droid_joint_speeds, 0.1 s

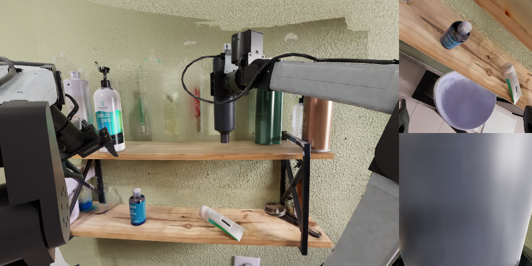R joints 29 75 89 -14 22 0, 387 -86 499, 99 12 0, 12 -99 0, 71. L joints 31 58 77 -78 28 -6, 218 269 298, 63 -17 -76, 32 -83 46, 94. Camera -234 5 444, 99 -1 -16, -1 -100 -2

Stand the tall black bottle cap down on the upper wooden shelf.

[0.01, -0.03, -0.10, 0.05, 0.01, 0.02, 0.43, 0.00, 0.00, 0.00, 0.00, 0.00, 0.00, 0.05]
